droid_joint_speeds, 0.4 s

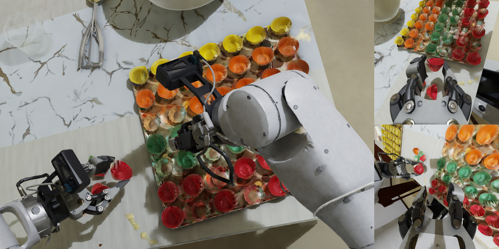R joints -75 -66 72 -118 -34 15 82, 353 -51 143, 20 66 -73, 39 -73 -56, 52. L joints 98 -59 -77 -111 83 -43 -12, 336 104 85, 43 -76 -49, -90 -40 -16, 36. Camera 103 -218 874, 34 20 -92, -15 -95 -27

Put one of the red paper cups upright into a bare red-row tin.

[0.30, -0.19, -0.41, 0.50, 0.21, 0.07, -0.17, 0.57, -0.40, 0.02, 0.37, 0.24, 0.23, -0.03, 0.38, 0.72]
